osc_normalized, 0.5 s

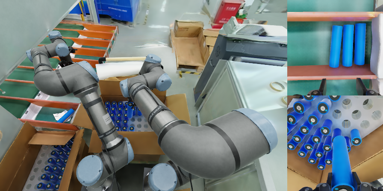R 368 33 336, -30 34 -89, -64 -76 -8, 35. L 698 562 233, -4 -4 -100, 0 -100 4, 51. Camera -124 -67 1063, 62 4 -79, 10 -99 3

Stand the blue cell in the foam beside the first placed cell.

[-0.002, 0.016, -0.366, -0.013, -0.001, -0.003, 0.99, 0.004, 0.016, -0.498, -0.384, 0.035, -0.012, -0.15]
